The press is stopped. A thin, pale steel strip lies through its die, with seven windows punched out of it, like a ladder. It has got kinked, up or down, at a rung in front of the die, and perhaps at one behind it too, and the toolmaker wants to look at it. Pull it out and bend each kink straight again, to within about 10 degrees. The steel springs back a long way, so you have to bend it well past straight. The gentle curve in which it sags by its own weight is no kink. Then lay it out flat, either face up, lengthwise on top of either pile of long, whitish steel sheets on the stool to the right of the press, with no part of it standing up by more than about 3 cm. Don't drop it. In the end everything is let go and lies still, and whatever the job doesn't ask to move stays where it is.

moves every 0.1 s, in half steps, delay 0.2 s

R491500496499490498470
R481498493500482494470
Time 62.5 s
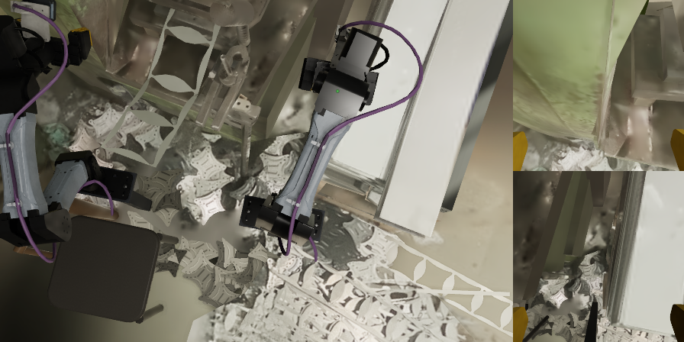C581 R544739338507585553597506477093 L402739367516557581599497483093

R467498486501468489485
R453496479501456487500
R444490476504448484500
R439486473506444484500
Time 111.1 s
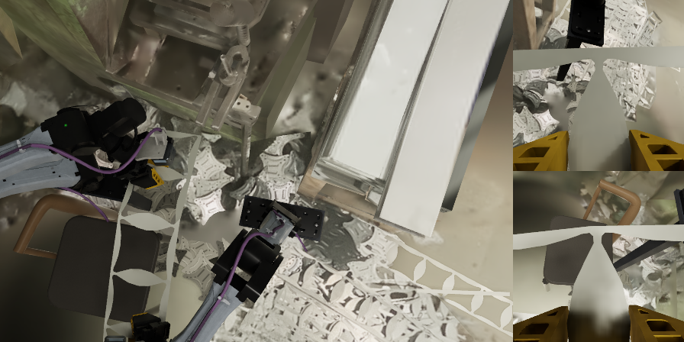C581 R433776206429564529516476596036 L451770290560573466491465407036

R502468501466498505490 L502454524563498489490
R503470505470498504490 L500454523563498487490
R505470509472498503490 L499454521563498487490
R503468512472498503490 L498454517563498487490
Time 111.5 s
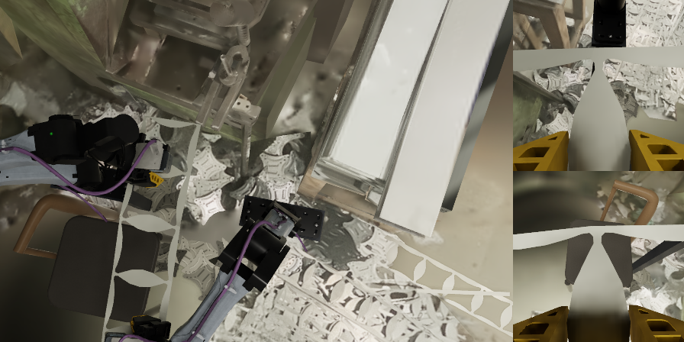C581 R433774205427565519517491598036 L451765291563577486489491401036

R503464512471500506490 L497452513563500489490
R502460514471500508490 L494454510563498489490
R500458515473500507490 L494456508564498491490
R498454515472500510490 L493462504564500493490
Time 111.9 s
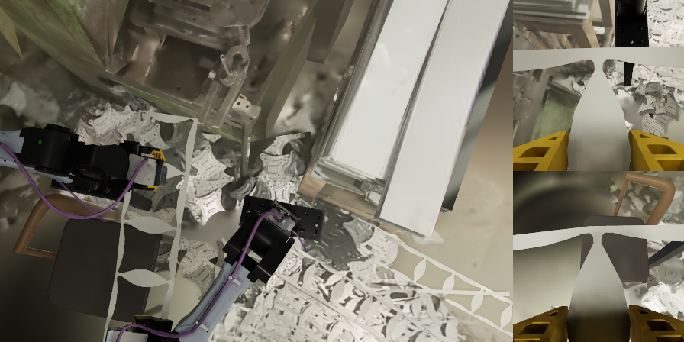C581 R433775204427568510516502599036 L451760290568573507490518402036

R494450516466502513490 L494480500565500495490
R496448516464500514490 L492496500563498496490
R493448514471500514490 L493504504549498499490
R492446515475502513490 L493510504542500501490
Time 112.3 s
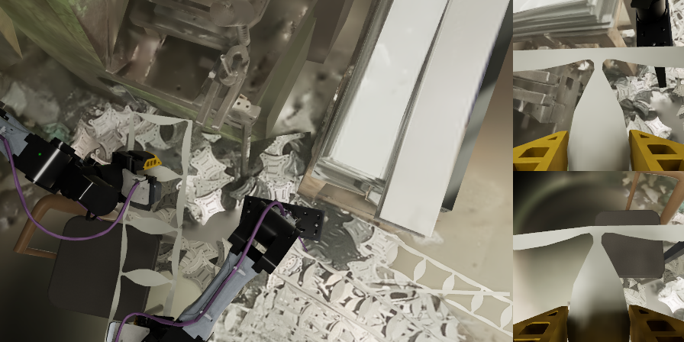C581 R434775204427569502516515598036 L451755288573564525493543410036

R490448517479502514490 L493514504538500502490
R490452517479502514490 L494516500538502504490
R490450517477504514490 L496518499538502504490
R489446520477504514490 L495520497538502504490
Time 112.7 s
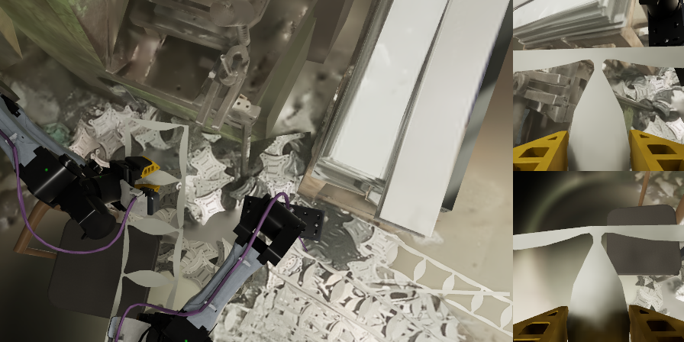C581 R435774204427568495516524596036 L451756287574558534495554416036

R489446520477504514490 L496518499536502505490
R489450522483504513490 L496514501531504506490
R490454523489504511490 L497508505524504506490
R490458523490504509490 L497506505520504505490
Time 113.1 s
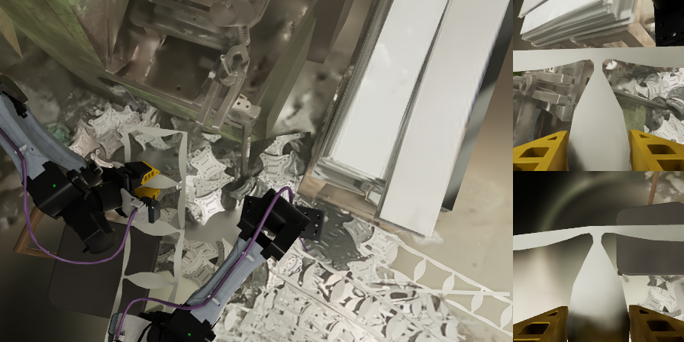C581 R435773203425566490515532594036 L450758285574555540496562422036

R490460523492504508490 L497504505519504503490
R490460523492504508490 L497504505519504503490
R493464520494504508490 L499504502516504504490
R496476516498502507490 L499502502511502503490
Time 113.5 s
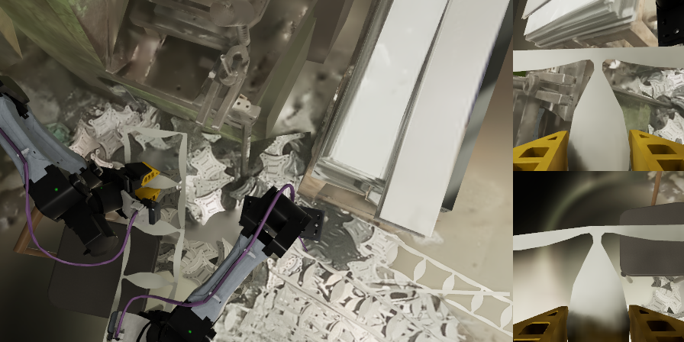C581 R434771204425565488515535593036 L450759286574553541496565424036

R497490513503502505490 L500502500507502504490
R499500511505502503490 L499500498505502503490
R498502509505502503490
R498502507
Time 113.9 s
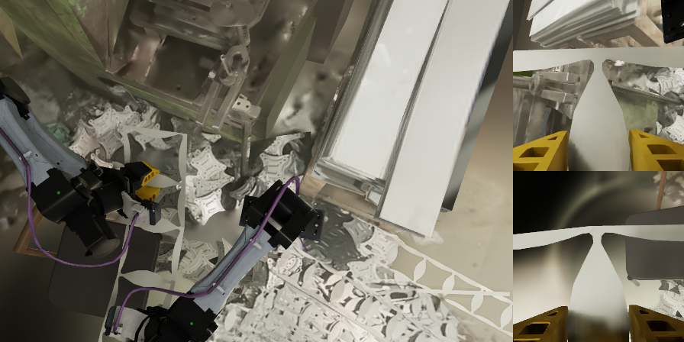C581 R434767205423562485514539591036 L450759286573552544495568427036

R498500507 L501500496
R499500504 L501500496
R499498504508502500490 L501500504490502503490
R499498504512502499490 L503502512480502503490
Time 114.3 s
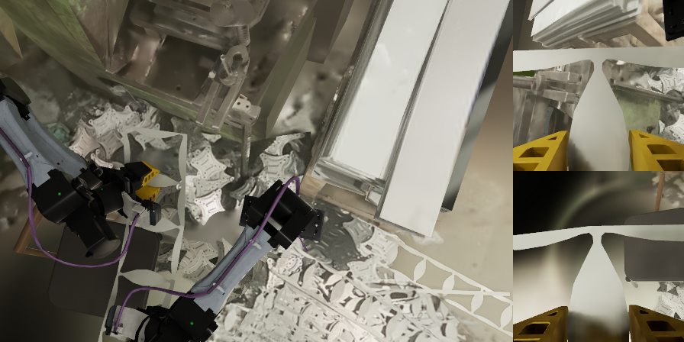C581 R433767206423562486514538591036 L450759287573552545495570428036

R499496504520502497490 L504506522465504507490
R500494500526502495490 L505510526450504507490
R501494496529504494490 L507512519444506507490
R498504494531506494490 L511512511444508507490
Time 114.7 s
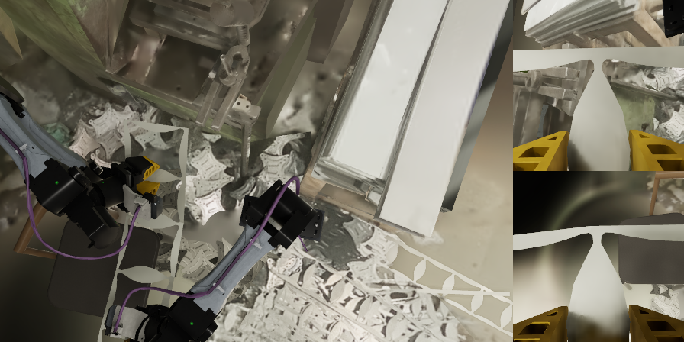C581 R434766207423562489513533594036 L450760290571557541494563423036

R498508492531506494490 L514510505445510504490
R498510494531506492490 L511510503445508504490
R498510494531506492490 L510510497445508502490
R500512494531504492490 L509508494444508500490
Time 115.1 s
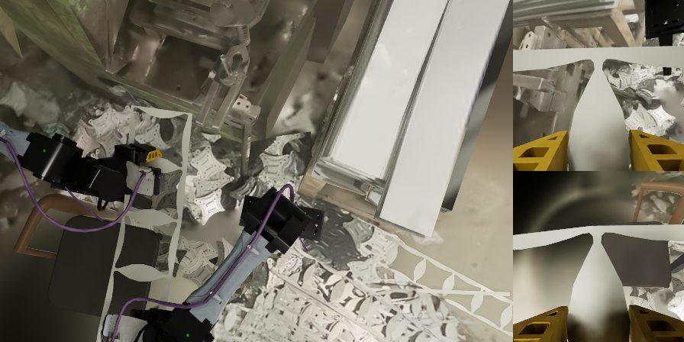C581 R433764207423564498514519597036 L450762294567571523492538408036

R504518493525502491490 L506502490460506496490
R506520492526502489490 L505500488459504494490
R506520490528502490490 L507498488455502495490
R506518492534502489490 L506500484445502496490
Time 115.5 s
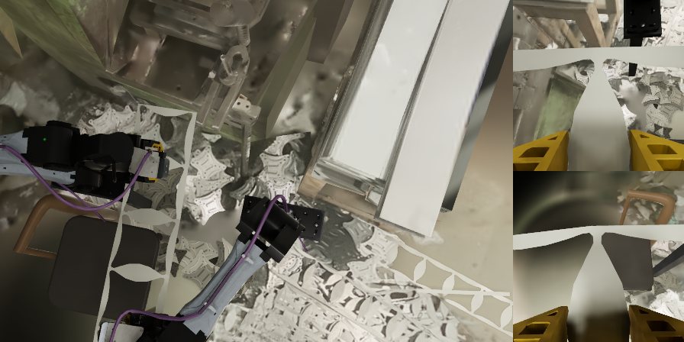C581 R432762207423564506515508599036 L450765296563578506490515402036

R507520494537502490490 L507502480444502499490
R505518495529502492490 L505498480458502497490
R506520492521502492490 L506490484474502495490
R507522494514500492490 L505484488485500492490
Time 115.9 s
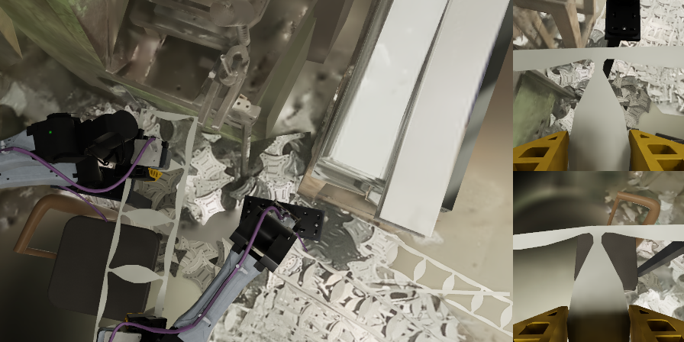C581 R432762207425565515516496599036 L450767295560579488490492401036

R507524494514500492490 L506482490489500490490
R509526494512500493490 L506482492489500490490
R507526494512500493490 L506482492489500490490
R507524494511500493490 L504484493491500490490
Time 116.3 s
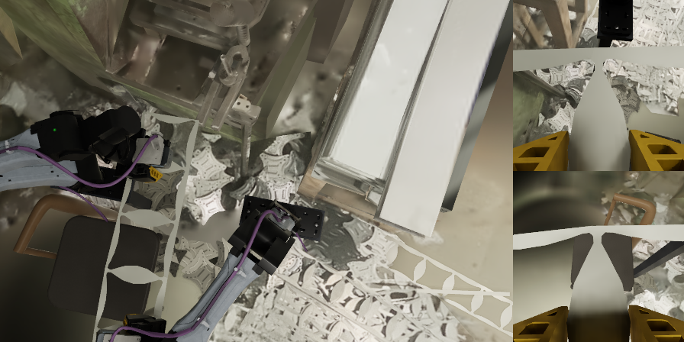C581 R432761207425564516516494598036 L450768294560579484490487401036

R505516497507500496490 L504486493494500491490
R505506497 L505488495496500493490
L505490497
L504492499
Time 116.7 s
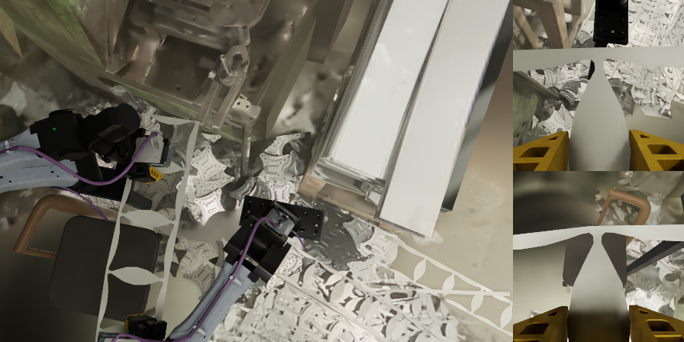C581 R433764206427565520516488598036 L450767293561577481491484402036

L504492499
L504492499
L504492499
L504494499
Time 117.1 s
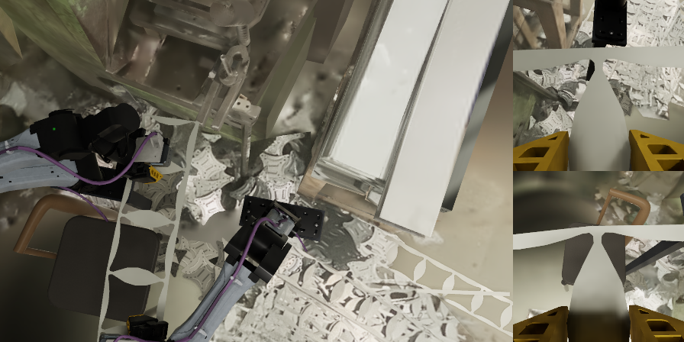C581 R433764206427565520515487598036 L450767293561577481491482402036

L504494501
L504496501
L502496501
L504496499
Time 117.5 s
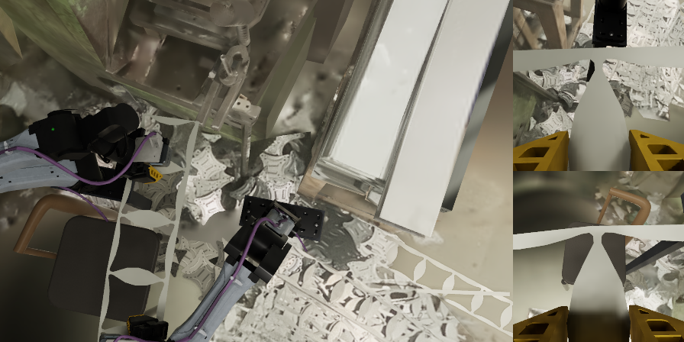C581 R433764206427566520515487598036 L451767293562576481491483402036

L502496499
L502496499
hold
L502498499502502499528
L502498499502502499529
L501500502502500499525
R501504496 L496508509503496505500
R501504496 L493510512506494507500
R501504496 L493512512504494507500
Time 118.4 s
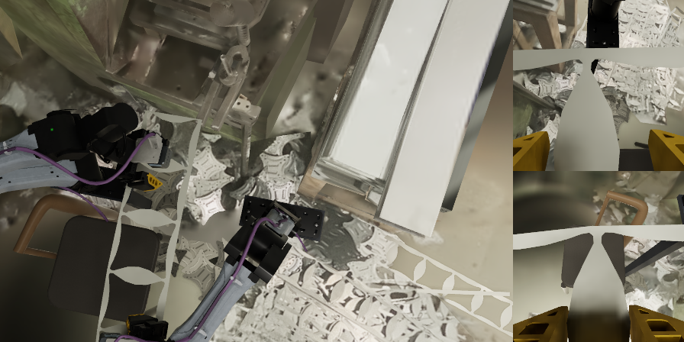C581 R433764207426564521517487598036 L452765292564573477487481403063

R501504496 L492510510504494507500
R501504496 L478494518504494507500
R502504493 L464478526504496507500
R502506493 L445446513503496503500
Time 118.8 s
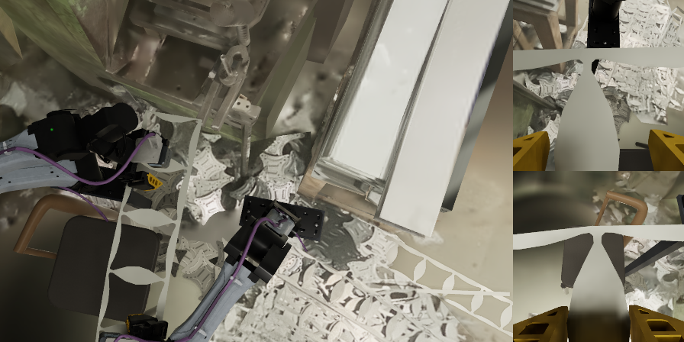C581 R433764207426564522517487598036 L451765292564574478488482402063

R503504495 L434420485502502499500
R501504498 L435434459498508499500
L442458453494506500500
L454484459490504503500
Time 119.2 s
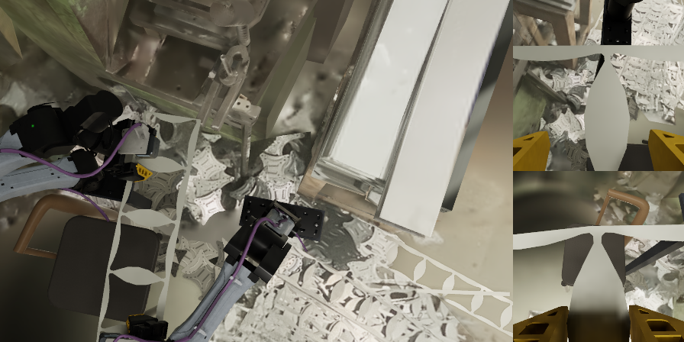C581 R433764206427565521516487598036 L446756296566574485493487401063

L465492464489502505500
L473488476490498503500
L478484481494496502500
L480484487496494501500
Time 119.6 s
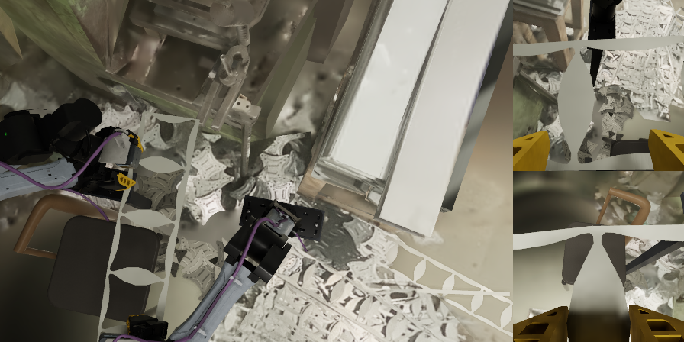C581 R433764206427566520516487598036 L439752290567572482488486402063

L480486487496494501500
L481486491496492501500
L484488496496492501500
L487490499496492501500
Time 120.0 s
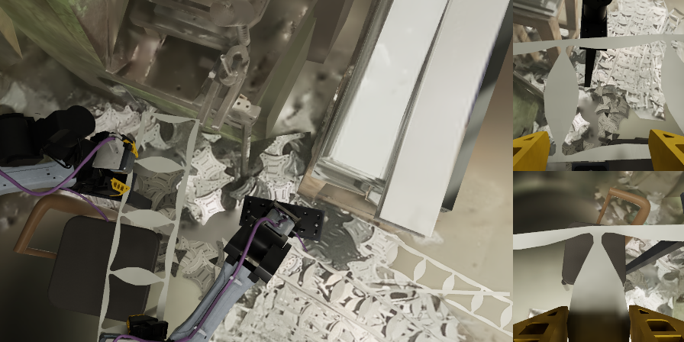C581 R433764206427566520516487598036 L437751287567572480486485402063

L490494503498492501500
L492494502498492501500
L492494502498494501500
L494494502
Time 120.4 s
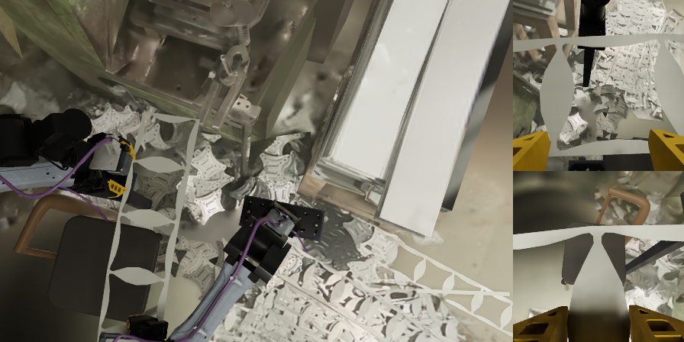C581 R433765206427566520516487598036 L436750287567572480487485402063

L496494501
L496496501
hold
hold
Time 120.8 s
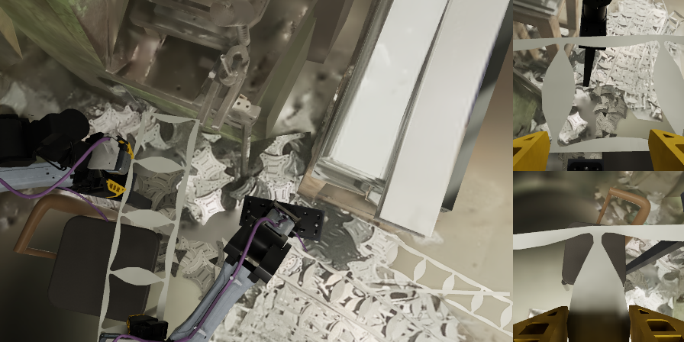C581 R433765206427566520516487598036 L436750287567572481489484402063

hold
hold
hold
hold
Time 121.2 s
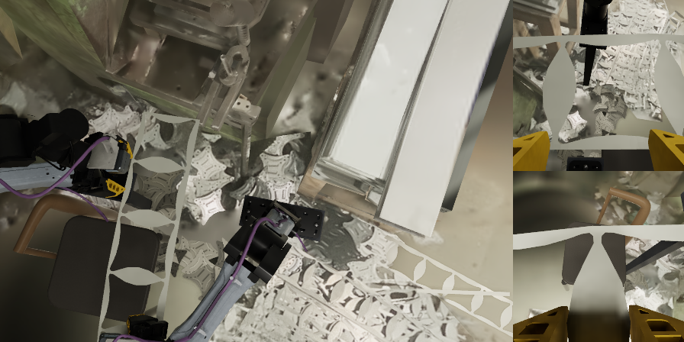C581 R433765206427566520516487598036 L435750287567572481490484402063

hold
hold
R495498503502510499490 L508498514504494499500
R490498509502520499490 L515500533510486497500
R482498526504534501490 L520500561518474497500
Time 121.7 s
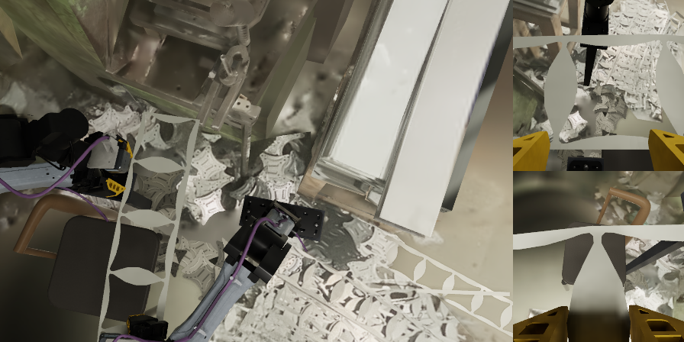C581 R433765206427566520516487598036 L435750287567572482491484402063

R479500547508546500490 L524502583524468498500
R488500549510538499490 L523502570522474498500
R495496568512540499490 L521502577525476500500
R500494579514544498490 L519506586526474503500
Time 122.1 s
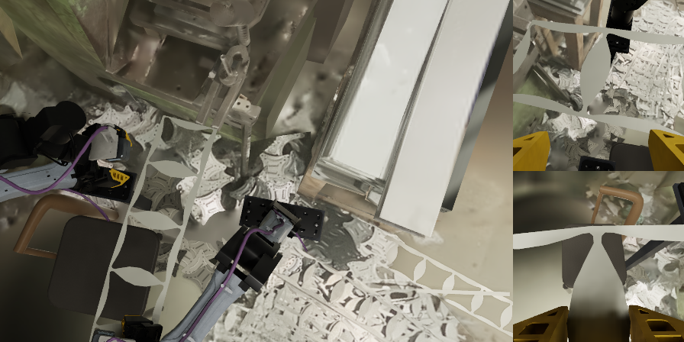C581 R429765208431566529529490595036 L436750295569572495505489401063

R500492568514536498490 L519506578522476504500
R500494579514536498490 L514508577522478506500
R505496590514536498490 L507508579522478506500
R506496592514536498490 L502510584522474506500
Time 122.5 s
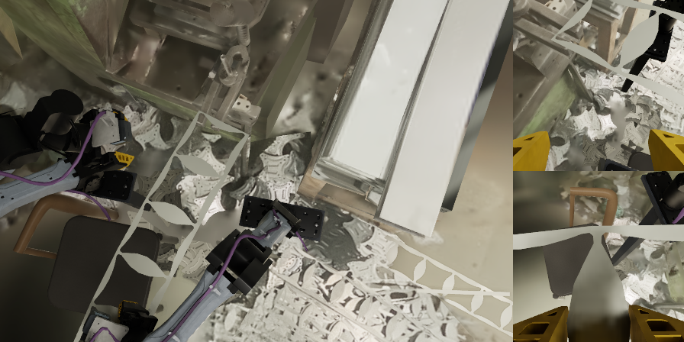C581 R427765217437566542547489588036 L437749305569572512519498402063

R510494601514532498490 L498512583522476511500
R520494604514528496490 L495514580520478513500
R529490608514524496490 L489518584518476514500
R526472580508516500490 L495516566513482511500
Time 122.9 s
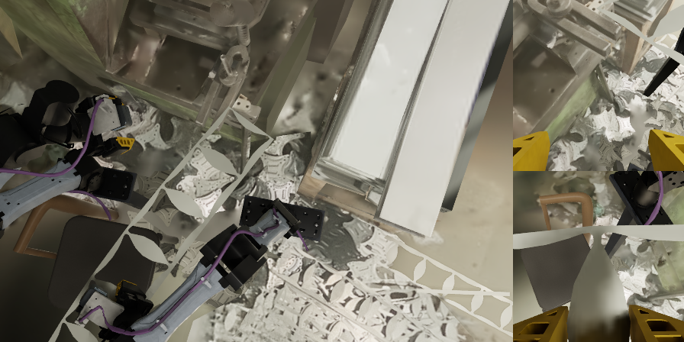C581 R425766229446565553562488578036 L436749315565571527532507406063

R531460577503512505490 L488516565514484513500
R538460579502510506490 L483518567514482515500
R547468591503510505490 L474520580515476517500
R532468566503506505490 L484520562512482513500
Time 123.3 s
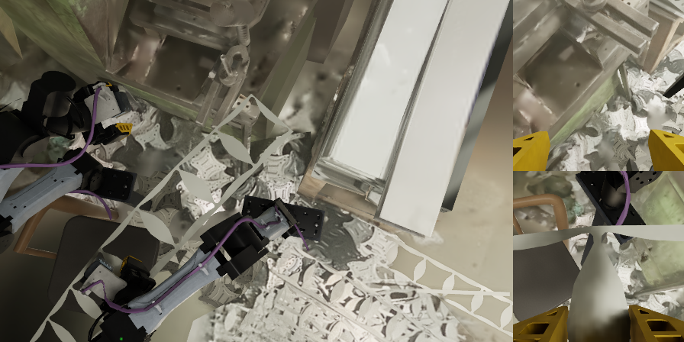C581 R428767242453565559569485571036 L433749323559571539542514410063

R534470563503504503490 L477520562510482514500
R537474562503502503490 L470522564510480516500
R549478576 L460520573511474518500
R539474560 L472522559509484516500
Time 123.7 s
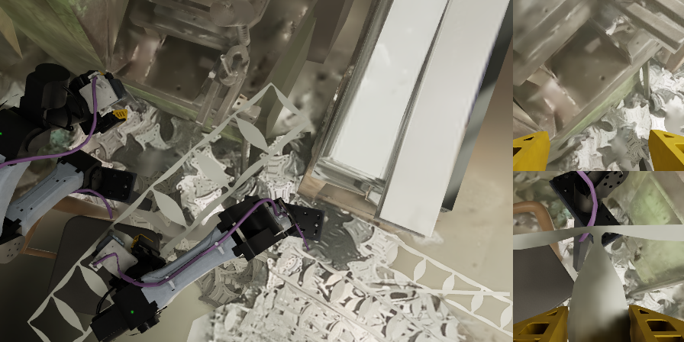C581 R433765253455565561573487567036 L429749331551571549552521417063

R538472558503502503490 L467522556509484516500
R542478557 L458522559509480518500
R554482570502502501490 L447522564510476520500
R542480557 L462522552507482517500
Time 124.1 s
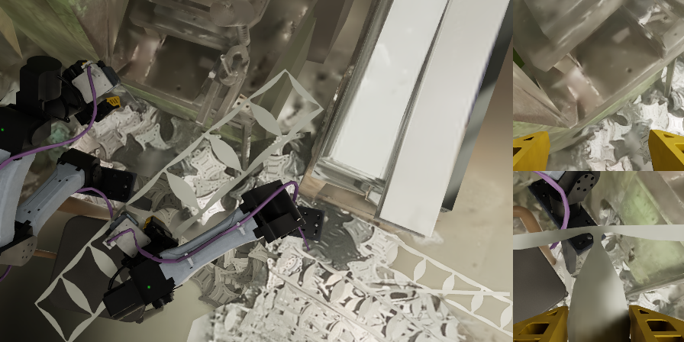C581 R439763263456565562574488566036 L423749338541571558559527424063

R543476553 L479522539502492514500
R546482550500498500490 L493520527500498508500
R562486560 L496518524500498506500
R547484545500500500490 L497518521500498506500
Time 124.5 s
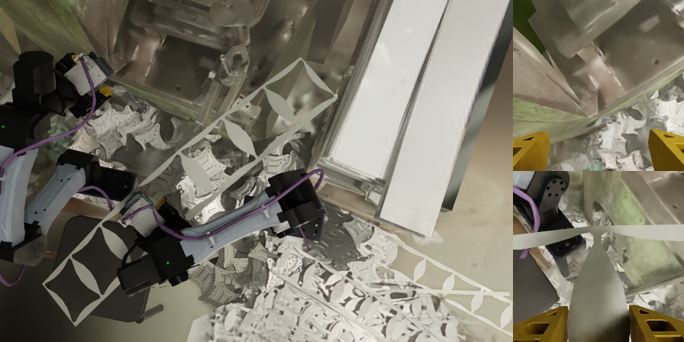C581 R446762272456564563576490564036 L418750342532571563564533431063

R548486541498498499490 L499518519
R553490544 L500516516
R566494555497498495490 L499510511
R552490540 L499504504
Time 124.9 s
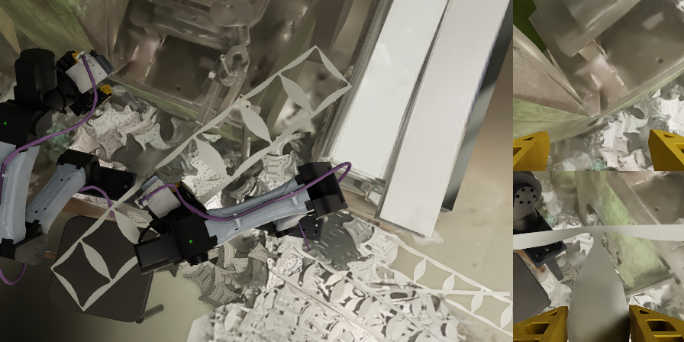C581 R454759281456564563578491562036 L417751344531571563564534431063

R551490534497494497490
R553494535497492495490
R566496544495494495490
R548492533496494499490
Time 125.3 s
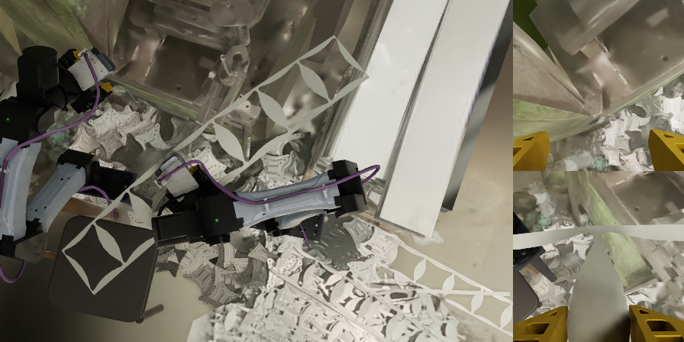C581 R463758290457564564579493561036 L417752345529572563564535431063

R545492527496490499490
R543494530495488497490
R555494537494490500490
R537490523495488503490
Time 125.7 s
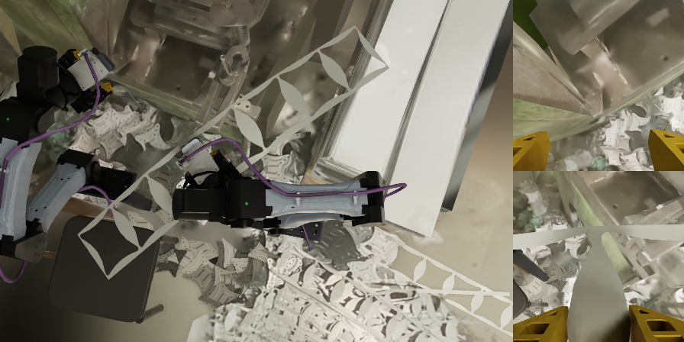C581 R474756298459565564581493558036 L417753345529572563564535431063

R529488517495482503490
R527488522495480503490
R538488533493482506490
R518486520498478509490
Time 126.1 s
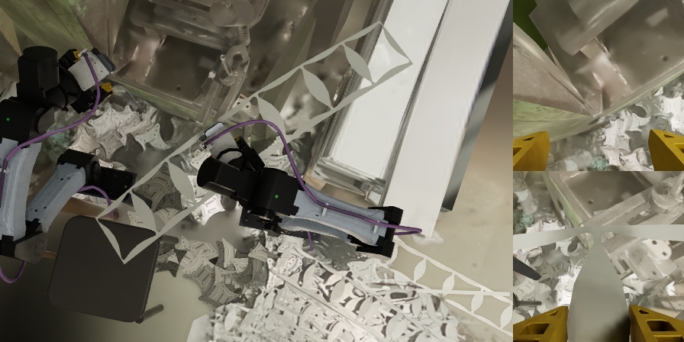C581 R485756305463567564584495555036 L417752345529572563564535431063

R506480515501470510490
R501474520502464514490
R519470538502474516490
R500466531508472514490
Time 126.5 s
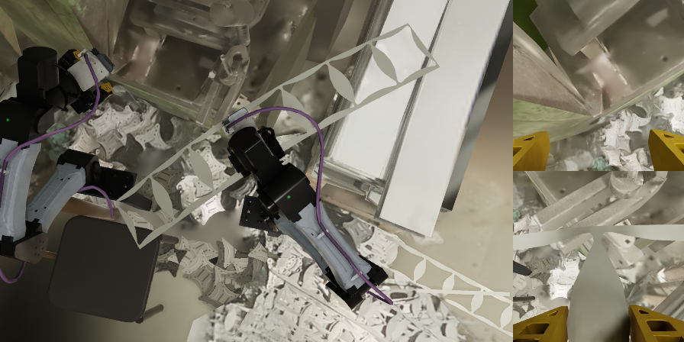C581 R497756310468571563587496549036 L417752345529571564564535431063

R491458529510464516490
R497452534513462517490
R528446544513478517490
R509454533512474513490
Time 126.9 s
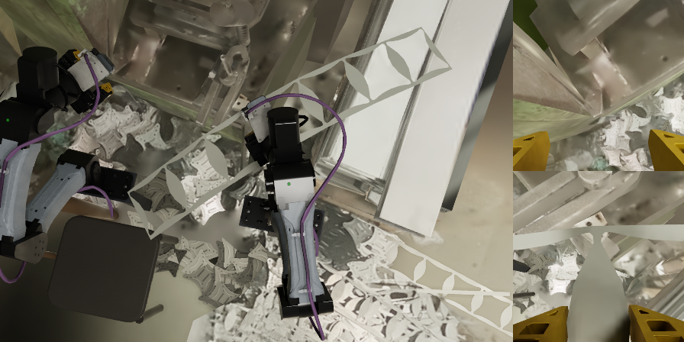C581 R506757316468573560588499547036 L417752345529571564564535431063

R504456530514472515490
R510456530514474515490
R536452540515486517490
R520456534514484515490
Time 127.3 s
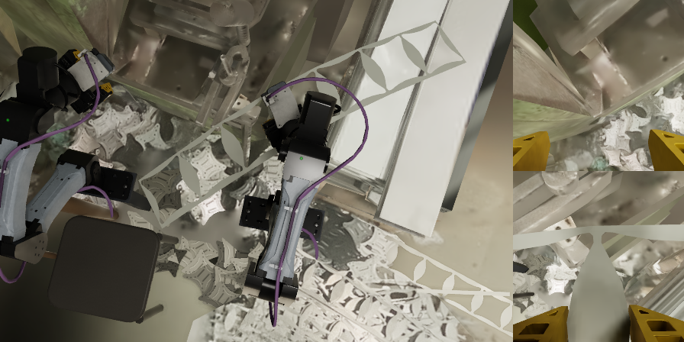C581 R515755321467574559588503547036 L417752345529571564564535431063

R519458532514484515490
R523458533514488515490
R539450539517492516490
R526458534516492514490
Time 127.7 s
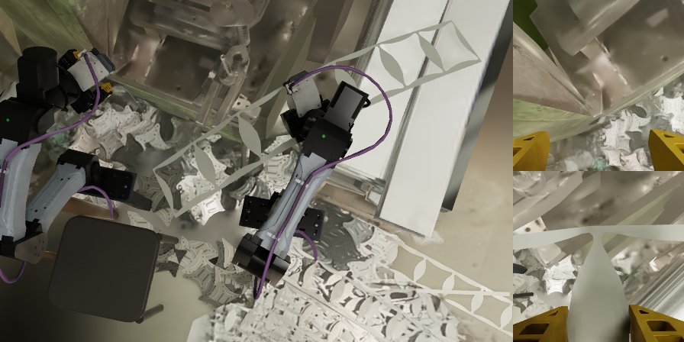C581 R525755326466574558589506544036 L417752345529571564564535431063

R525460533516490514490
R532458533516492514490
R548454539517496516490
R532460533516496514490
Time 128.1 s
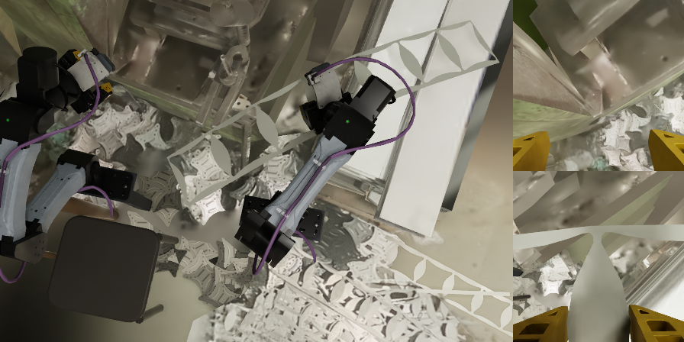C581 R535753330467574559591507541036 L417752345529571564564535431063

R529464530516494514490
R534462528517494516490
R552460534517496516490
R537464529517496516490
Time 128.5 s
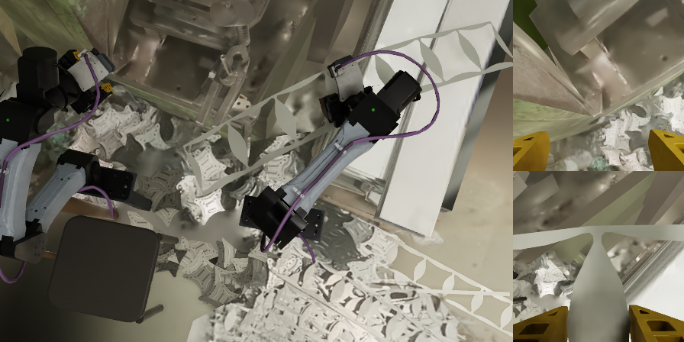C581 R546752333469574560592508538036 L417752345529572563564535431063

R532466527519496516490
R533464524519496516490
R553462527519498516490
R536466526519498516490
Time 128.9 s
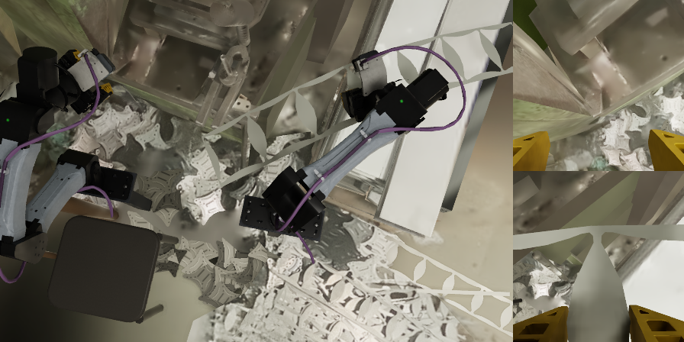C581 R557751335470573561593509535036 L417752345529572563564535431063

R535470522519498516490
R536470519519498516490
R557468520521500515490
R541472520521498515490
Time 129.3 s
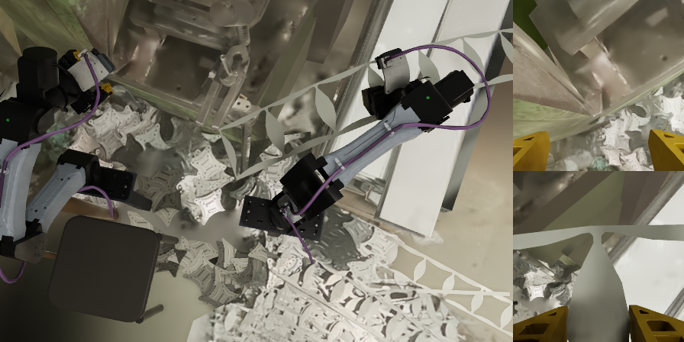C581 R568751336472573562594510532036 L417752345529572563564535431063

R536476517520498513490
R538474517522500511490
R554474517523502510490
R540476518522500511490
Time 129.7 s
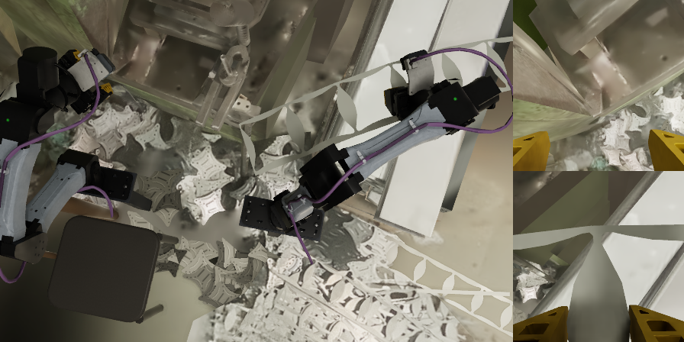C581 R580751336474572564595509528036 L417752345529572563564535431063

R543480520522504511490
R541478522519506509490
R549476522521510509490
R545478521521510509490
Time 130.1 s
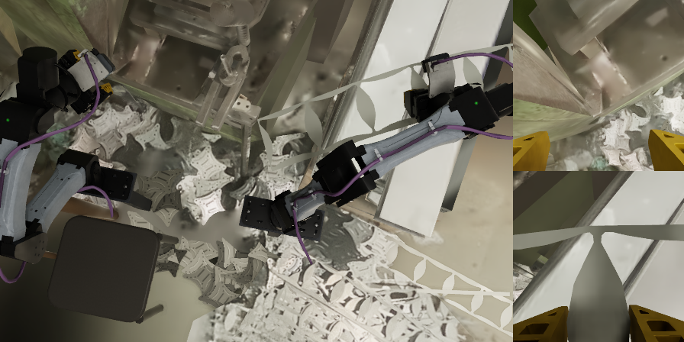C581 R591752335479572566597507524036 L417752345529572563564535431063

R539480521520512511490
R531480525520514511490
R529478530519514509490
R526478528519512507490
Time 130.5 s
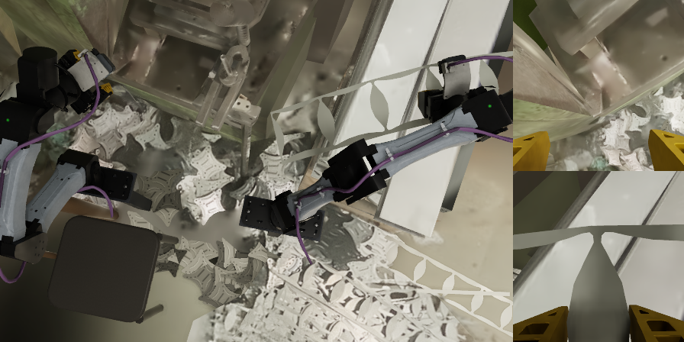C581 R599753334483572568598506518036 L417752345529572563564535431063

R526478528518510506490
R526480526518510504490
R525480524518510504490
R525482524518508504490
